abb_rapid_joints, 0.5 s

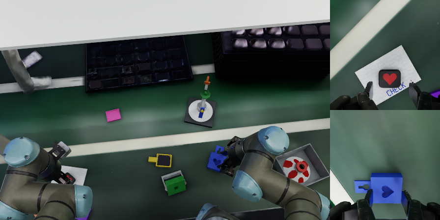R joints 55 -110 151 -130 -75 -99, 310 -232 59, 11 23 -97, -90 43 0, 50. L joints 79 -104 146 -134 -90 -146, 309 339 62, 1 -1 -100, -69 -72 0, 63. Camera 72 2 1024, 43 -5 -90, -11 -99 0
T_ROB_R: MoveAbsJ [54.6,-109.5,151.3,-129.8,-75.4,-99.3], vmax, fine, tool0;
T_ROB_R: g_MoveTo 49.9;
T_ROB_L: MoveAbsJ [79.1,-103.7,146.2,-133.6,-89.9,-146.1], vmax, fine, tool0;
T_ROB_L: g_MoveTo 62.6;

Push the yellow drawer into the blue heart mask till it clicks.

T_ROB_R: MoveAbsJ [54.4,-106.4,153.0,-134.9,-75.7,-99.9], vmax, fine, tool0;
T_ROB_R: g_MoveTo 78.2;
